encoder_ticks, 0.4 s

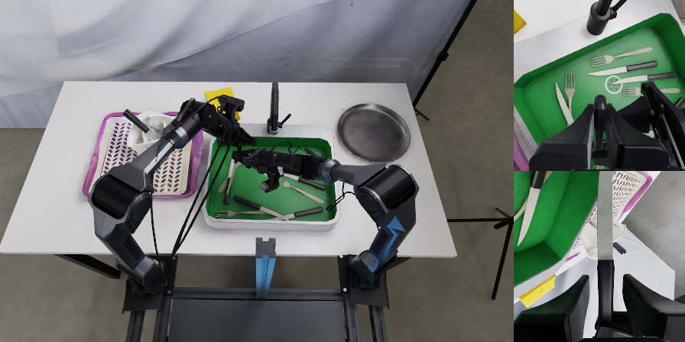R joints 42 102 -47 -51 -39 -98, 312 45 168, 39 86 -34, -50 51 71, 32. L joints -32 100 -83 -16 55 7, 346 41 199, 25 -39 -89, -53 -82 21, 10. Camera -170 3 974, 47 -1 -88, -2 -100 0
2521,3212,1517,1473,1603,931,32,1680,3182,1100,1865,2669,2132,10

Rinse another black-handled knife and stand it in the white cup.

2471,3126,1593,1408,1596,980,33,1706,3142,1070,1892,2735,2094,0
